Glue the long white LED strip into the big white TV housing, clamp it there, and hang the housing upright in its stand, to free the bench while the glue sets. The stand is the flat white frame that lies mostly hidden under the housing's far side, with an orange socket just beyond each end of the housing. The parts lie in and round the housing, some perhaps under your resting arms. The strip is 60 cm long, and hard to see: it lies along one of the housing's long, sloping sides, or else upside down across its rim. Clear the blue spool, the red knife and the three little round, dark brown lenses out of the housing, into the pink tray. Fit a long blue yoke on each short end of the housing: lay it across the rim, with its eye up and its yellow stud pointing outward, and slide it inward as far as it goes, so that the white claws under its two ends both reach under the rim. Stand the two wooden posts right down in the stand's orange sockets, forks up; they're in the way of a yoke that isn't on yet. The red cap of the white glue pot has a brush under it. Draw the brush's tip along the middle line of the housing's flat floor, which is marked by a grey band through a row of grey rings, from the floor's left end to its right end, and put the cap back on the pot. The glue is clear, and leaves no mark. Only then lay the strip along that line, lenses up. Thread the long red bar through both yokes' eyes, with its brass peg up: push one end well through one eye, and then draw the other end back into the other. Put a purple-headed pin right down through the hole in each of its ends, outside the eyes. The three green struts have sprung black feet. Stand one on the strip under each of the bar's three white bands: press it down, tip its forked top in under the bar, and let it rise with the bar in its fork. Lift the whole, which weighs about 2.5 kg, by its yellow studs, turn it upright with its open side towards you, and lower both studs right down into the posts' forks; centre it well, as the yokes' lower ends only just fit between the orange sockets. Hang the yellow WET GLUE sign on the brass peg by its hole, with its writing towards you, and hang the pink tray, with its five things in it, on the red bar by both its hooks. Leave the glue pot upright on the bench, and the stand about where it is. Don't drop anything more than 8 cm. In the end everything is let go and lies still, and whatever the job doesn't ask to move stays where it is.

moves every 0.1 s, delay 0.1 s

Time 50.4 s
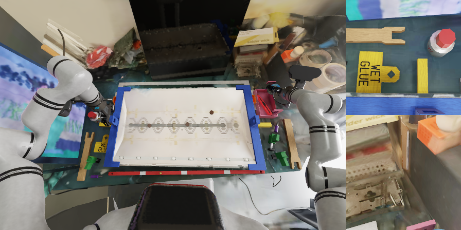C570 R619666343520577561595500469044e593605240 L420650304484599500502501600055e403580263

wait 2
R499509501501501501490
R499518501501501503490
R499524499
R499522500
R498518501
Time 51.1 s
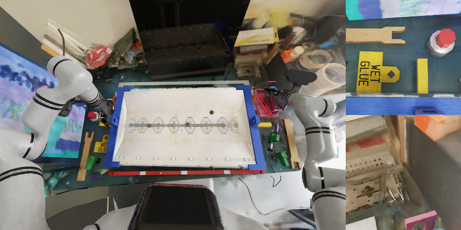C570 R619672343519577561595502468044e591606240 L420650304484599500502501600055e403580263

R498516500
R499508501
R498503501
R498502499
